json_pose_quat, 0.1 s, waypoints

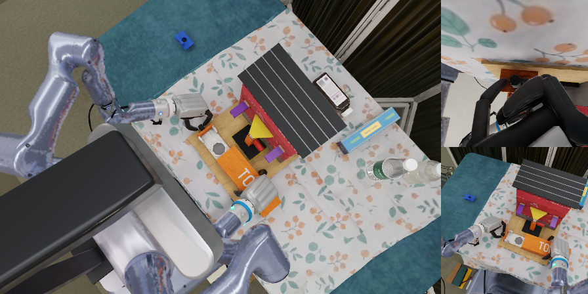R 354 -93 44, -3 60 -80, 100 -1 -4, 93, tips -35 39 129, -36 147 138, -33 84 80, -50 84 71, -68 90 65. L 343 150 31, -14 -81 -57, 99 -11 -10, 21, tips 46 69 128, 50 113 134, 39 83 80, 54 85 69, 70 91 59. Camera 247 -77 1108, 10 12 -99, 78 -62 0
{"right": {"position": [0.354, -0.093, 0.044], "rotation": [0.234, -0.679, -0.664, -0.209], "gripper": 0.093, "thumb": [-0.035, 0.039, 0.129], "index": [-0.036, 0.147, 0.138], "middle": [-0.033, 0.084, 0.080], "ring": [-0.050, 0.084, 0.071], "little": [-0.068, 0.090, 0.065]}, "left": {"position": [0.343, 0.150, 0.031], "rotation": [0.275, 0.643, 0.610, -0.372], "gripper": 0.021, "thumb": [0.046, 0.069, 0.128], "index": [0.050, 0.113, 0.134], "middle": [0.039, 0.083, 0.080], "ring": [0.054, 0.085, 0.069], "little": [0.070, 0.091, 0.059]}}

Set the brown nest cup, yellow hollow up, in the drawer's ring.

{"right": {"position": [0.354, -0.093, 0.043], "rotation": [0.235, -0.679, -0.664, -0.208], "gripper": 0.099, "thumb": [-0.035, 0.040, 0.129], "index": [-0.036, 0.146, 0.138]}, "left": {"position": [0.343, 0.164, 0.052], "rotation": [0.275, 0.646, 0.604, -0.377], "gripper": 0.028}}
